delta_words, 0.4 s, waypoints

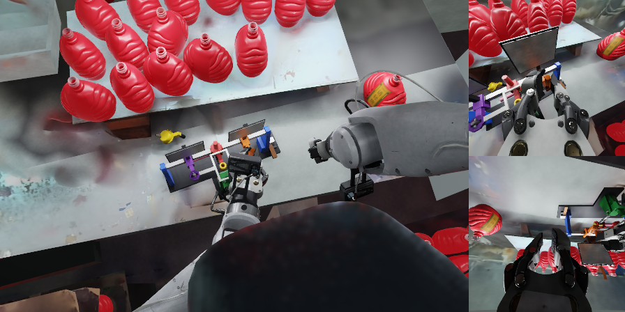R 204 835 298, -9 96 28, -93 1 -36, 16. L 43 863 297, 14 23 96, 99 2 -15, 10. Camera 1042, 0 95 32, 100 0 0

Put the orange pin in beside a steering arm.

R right 0 tipaway 0 open 1 L down 5 away 1 tipnear 1 close 10
